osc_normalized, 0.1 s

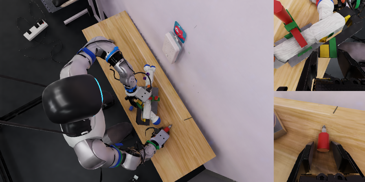R 312 -130 10, 74 44 -51, 50 -86 -1, 37. L 216 32 121, 14 -51 -85, -81 -55 20, 36. Camera 148 -161 1067, 8 26 -96, 95 -30 0

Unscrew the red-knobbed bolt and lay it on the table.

[0.001, 0.011, 0.005, 0.000, 0.000, 0.006, 0.07, 0.000, 0.000, 0.000, 0.000, 0.000, 0.000, 1.00]
